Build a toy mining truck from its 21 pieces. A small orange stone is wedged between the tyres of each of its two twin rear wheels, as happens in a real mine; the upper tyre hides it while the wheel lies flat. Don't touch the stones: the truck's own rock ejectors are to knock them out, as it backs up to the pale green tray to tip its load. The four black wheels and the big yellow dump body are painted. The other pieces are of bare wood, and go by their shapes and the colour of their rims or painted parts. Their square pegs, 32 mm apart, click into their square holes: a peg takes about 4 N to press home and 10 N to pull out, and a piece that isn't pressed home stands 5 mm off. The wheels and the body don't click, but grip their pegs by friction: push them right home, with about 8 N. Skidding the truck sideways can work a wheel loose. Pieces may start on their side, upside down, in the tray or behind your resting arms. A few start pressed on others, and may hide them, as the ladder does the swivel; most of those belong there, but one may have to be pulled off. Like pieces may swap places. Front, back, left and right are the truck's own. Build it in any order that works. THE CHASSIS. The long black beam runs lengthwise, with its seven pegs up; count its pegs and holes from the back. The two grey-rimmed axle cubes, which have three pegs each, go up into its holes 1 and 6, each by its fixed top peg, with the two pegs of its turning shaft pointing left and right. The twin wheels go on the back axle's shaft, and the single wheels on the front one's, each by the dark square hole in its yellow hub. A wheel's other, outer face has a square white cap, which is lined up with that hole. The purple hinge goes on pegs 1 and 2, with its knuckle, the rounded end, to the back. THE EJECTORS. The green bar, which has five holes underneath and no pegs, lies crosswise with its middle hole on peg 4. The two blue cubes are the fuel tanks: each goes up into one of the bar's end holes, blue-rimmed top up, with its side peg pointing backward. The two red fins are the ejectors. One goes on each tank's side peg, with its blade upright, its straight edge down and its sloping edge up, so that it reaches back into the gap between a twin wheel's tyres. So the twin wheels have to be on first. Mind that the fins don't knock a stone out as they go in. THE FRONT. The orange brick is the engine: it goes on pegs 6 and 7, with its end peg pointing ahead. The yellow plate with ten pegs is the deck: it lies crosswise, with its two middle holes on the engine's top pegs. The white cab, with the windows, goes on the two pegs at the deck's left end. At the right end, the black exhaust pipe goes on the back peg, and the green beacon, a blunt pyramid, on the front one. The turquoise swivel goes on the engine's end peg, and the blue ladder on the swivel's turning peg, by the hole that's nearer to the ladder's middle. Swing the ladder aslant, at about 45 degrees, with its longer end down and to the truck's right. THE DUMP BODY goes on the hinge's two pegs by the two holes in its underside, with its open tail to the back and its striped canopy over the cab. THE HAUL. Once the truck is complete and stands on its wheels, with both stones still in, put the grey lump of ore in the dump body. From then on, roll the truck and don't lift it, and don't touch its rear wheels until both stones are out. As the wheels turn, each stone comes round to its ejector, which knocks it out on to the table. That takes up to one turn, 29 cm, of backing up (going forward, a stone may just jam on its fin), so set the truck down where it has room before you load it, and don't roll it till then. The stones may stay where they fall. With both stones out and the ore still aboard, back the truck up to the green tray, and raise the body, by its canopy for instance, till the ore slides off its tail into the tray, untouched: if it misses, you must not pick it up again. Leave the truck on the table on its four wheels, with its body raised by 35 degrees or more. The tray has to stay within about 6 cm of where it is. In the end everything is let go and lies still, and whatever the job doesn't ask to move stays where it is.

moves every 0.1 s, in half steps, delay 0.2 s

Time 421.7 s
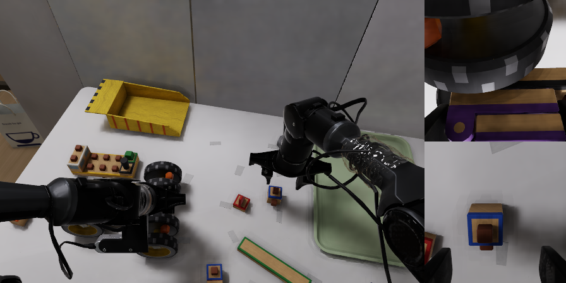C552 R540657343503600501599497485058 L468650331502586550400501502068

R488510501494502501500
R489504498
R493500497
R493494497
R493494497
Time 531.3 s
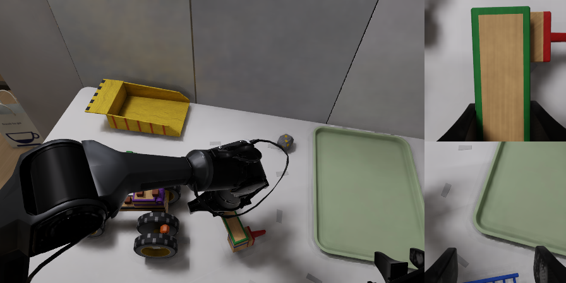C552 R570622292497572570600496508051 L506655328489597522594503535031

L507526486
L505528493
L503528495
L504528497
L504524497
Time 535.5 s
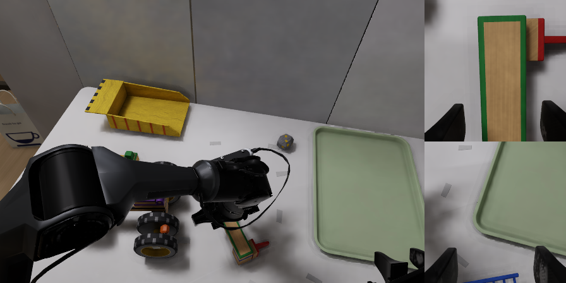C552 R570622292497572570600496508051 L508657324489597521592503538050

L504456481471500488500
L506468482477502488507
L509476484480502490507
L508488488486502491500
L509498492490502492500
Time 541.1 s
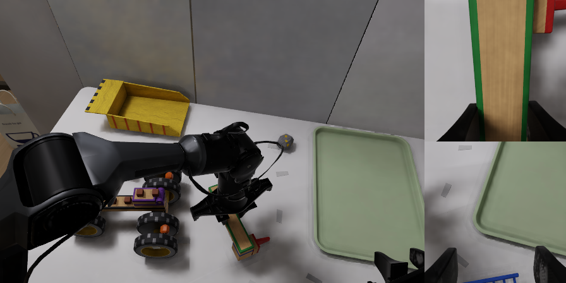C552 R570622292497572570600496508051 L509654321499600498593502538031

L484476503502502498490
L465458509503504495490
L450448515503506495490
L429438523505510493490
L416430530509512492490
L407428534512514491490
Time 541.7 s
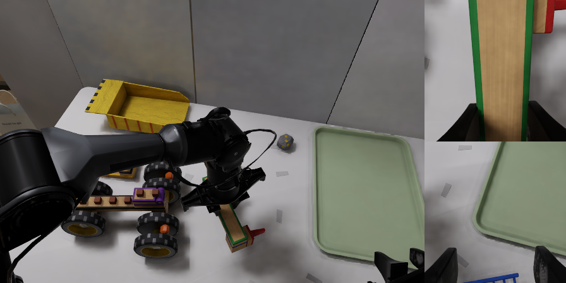C552 R570622292497572570600496508051 L504645323503600500593497536031

L403430535512516491490
L409442532513518493490
L416456526511516496490
L425464520512516498490
L424474516510516500490
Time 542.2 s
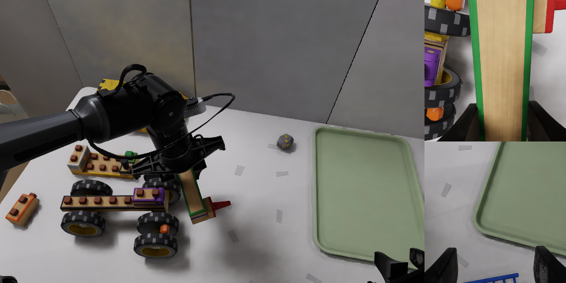C552 R570622292497572570600496508051 L487630330511599508595488527031

L419482515509516502490
L419488513507516505490
L416500508504516507490
L414512500500518510490
L418520497496518511490
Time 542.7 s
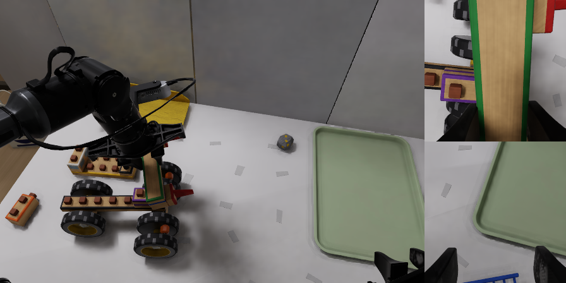C552 R570622292497572570600496508051 L468623334512598514598486515031

L420532490492516512490
L425540483488516513490
L439538482488514511490
L451542482486512509490
L462542484487510507490
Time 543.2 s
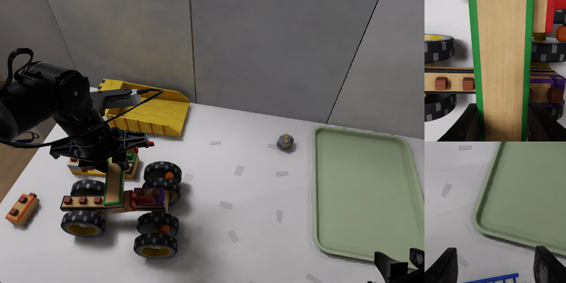C552 R570622292497572570600496508051 L453626334507599511600492506031

L470542484487508505490
L481534490488504502490
L491534494492502502490
L497536496494502501490
L499536496494502501490
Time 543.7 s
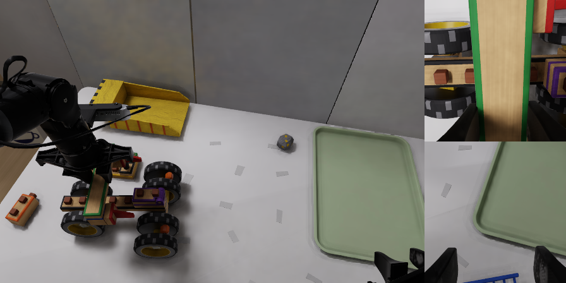C552 R570622292497572570600496508051 L444632330503600502600497500031

L500534498
L498530500
L500530500
L502532500
L502530500
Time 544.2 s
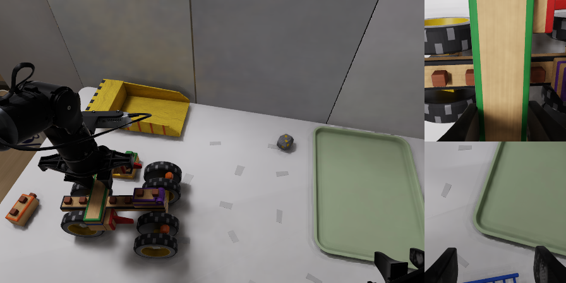C552 R570622292497572570600496508051 L444636330503600500600497499031

L502524500
L502518500
L502516500
L502516500
L502512500
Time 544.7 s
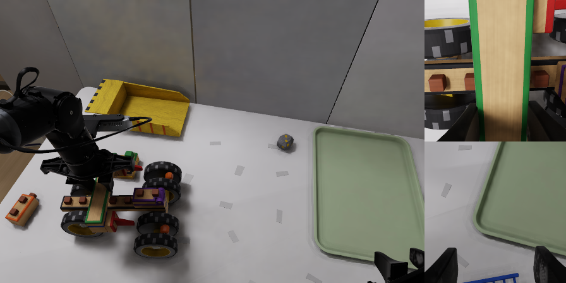C552 R570622292497572570600496508051 L444638330503600500600497499031

L502510500
L500508498
L500508498
L500508500
L502508500
L502508500
L500508500
L500508500
L500508500
L502508500
L504514497
L505518497
L507524496
L510526498
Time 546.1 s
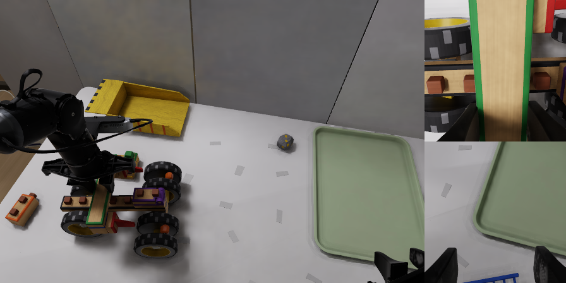C552 R570622292497572570600496508051 L444639330503600500600497499031

L508520498
L508520498
L506520499
L506518499
L505518497
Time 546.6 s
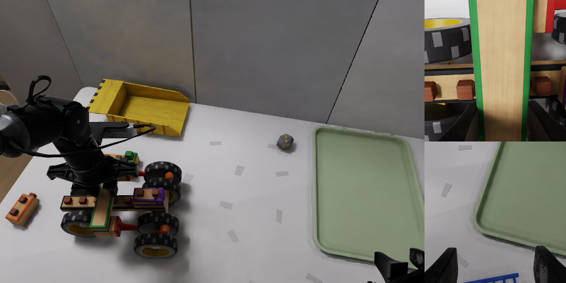C552 R570622292497572570600496508051 L445643329502600500600498498031

L504520497
L504520497
L504518499
L502512500
L502508500
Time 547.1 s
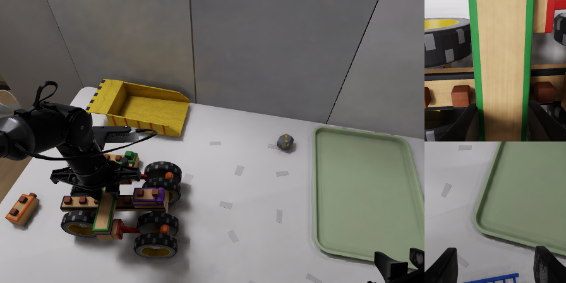C552 R570622292497572570600496508051 L445646329502600500600498498031

L502506498
L502506498
L502506498
L502506498
L502506498
L502506498
L502504500
L502504500
L502504500
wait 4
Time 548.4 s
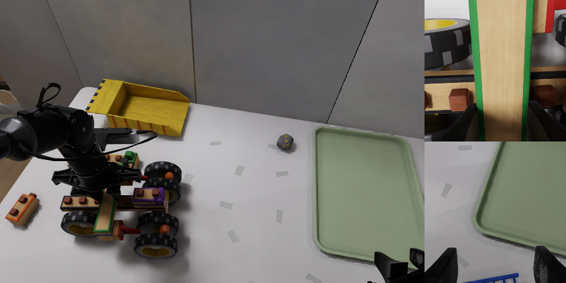C552 R570622292497572570600496508051 L445647329502600500600498499031

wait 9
L502500500
L502502500
L502506500
L500508500
L500508500
L500508500
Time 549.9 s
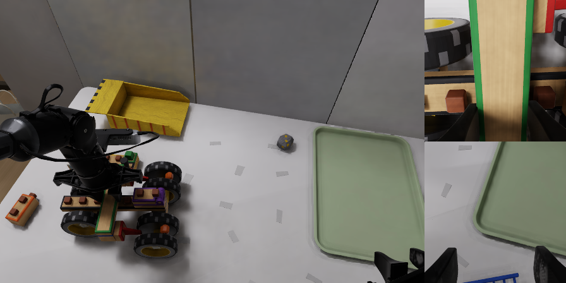C552 R570622292497572570600497508051 L446648329502600499600498499031

L500508500
L500504500
hold
hold
hold
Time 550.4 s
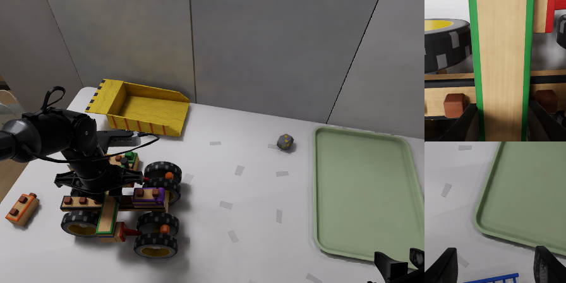C552 R570622292497572570600497508051 L446649329502600500600498499031

L500506498
L497508496498502500490
L497510496
L497512495
L497516495496500501490
L496516493
L494518493
L494516491
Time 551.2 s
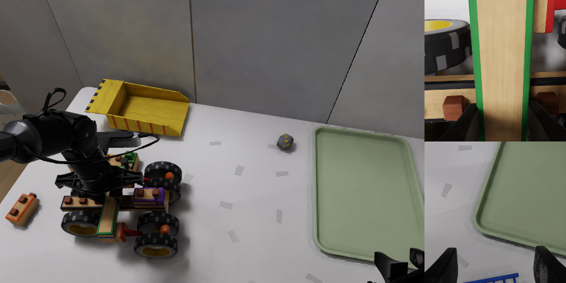C552 R570622292497572570600497508051 L446650329503600500600497499031

L494516491
L496516491
L496514491
L496514491
L494516491
L494516491
L496514491
L496514491
L494516491
L494516491
L494514491
L496514491
L496516491
L496516491
L496514491
L494514491
L494516491
L497506495
L500498498500500500490
L498500498500500500514
L498500498500500500506
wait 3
